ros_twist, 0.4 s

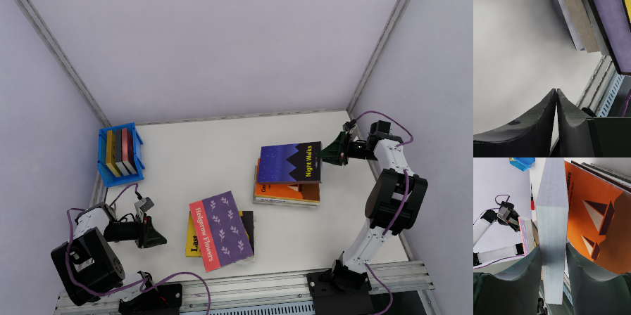R 391 -303 188, 44 83 -33, 3 -38 -92, 24. L 167 262 86, 17 -83 -53, -59 -51 63, 0. Camera -101 14 976, 54 -2 -84, -7 -100 -2

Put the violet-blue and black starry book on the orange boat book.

right_twist: {linear: {x: 0.006, y: -0.013, z: -0.023}, angular: {x: -0.02, y: 0.00, z: 0.00}}
right_gripper: {position: 0.000}
left_twist: {linear: {x: 0.000, y: 0.000, z: 0.000}, angular: {x: 0.00, y: 0.00, z: 0.00}}
left_gripper: {position: 0.000}
